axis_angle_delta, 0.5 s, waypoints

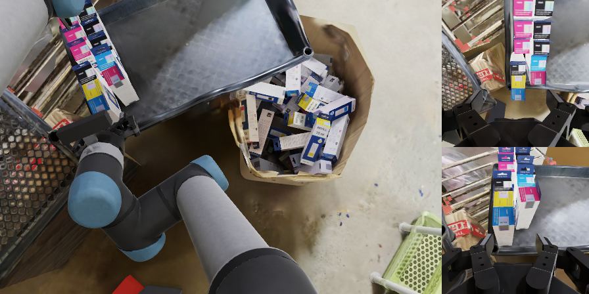R 540 328 206, 60 26 -75, 47 -88 7, 58. L 675 440 330, -10 -6 -99, 53 -85 0, 85. Camera 372 62 964, 19 2 -98, 12 -99 0

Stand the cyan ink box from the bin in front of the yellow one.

right position: -0.9 -2.3 2.6; rotation: 0.59 -0.73 0.34 0.3; gripper: 5.8
left position: 0.0 0.0 0.0; gripper: 8.5
